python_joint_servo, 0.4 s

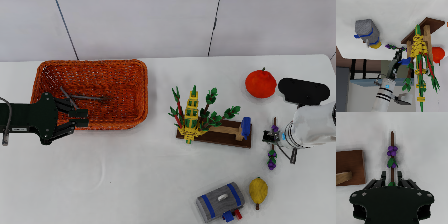R joints 88 90 -49 68 177 -1 14, 435 -285 37, 33 -8 -94, -25 -97 -1, 20. L joints -61 -68 35 -47 124 90 -220, 377 140 282, 15 -94 -31, 99 16 1, 13. Camera 110 -6 764, 50 -1 -87, -2 -100 0
right.servo_j([1.528, 1.574, -0.862, 1.193, 3.096, -0.011, 0.253])
right.gripper.move(0.020)
left.servo_j([-1.071, -1.189, 0.603, -0.816, 2.159, 1.569, -3.831])
left.gripper.move(0.013)

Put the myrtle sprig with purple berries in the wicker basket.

right.servo_j([1.502, 1.602, -0.867, 1.151, 3.097, -0.020, 0.258])
right.gripper.move(0.019)
